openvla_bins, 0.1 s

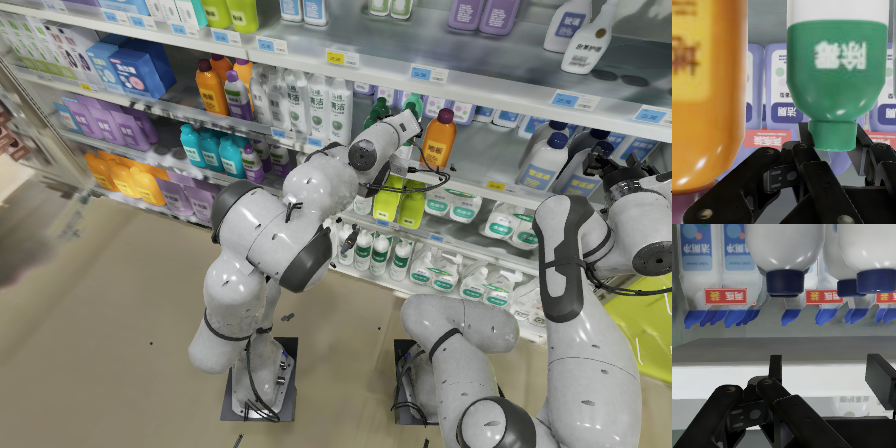R 623 -154 810, 34 -62 71, -94 -27 21, 65. L 212 -311 1071, 45 -47 76, -88 -37 29, 32. Camera 1140, -1 -60 -80

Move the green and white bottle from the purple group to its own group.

128 128 128 128 128 128 188 128 128 128 128 128 128 17
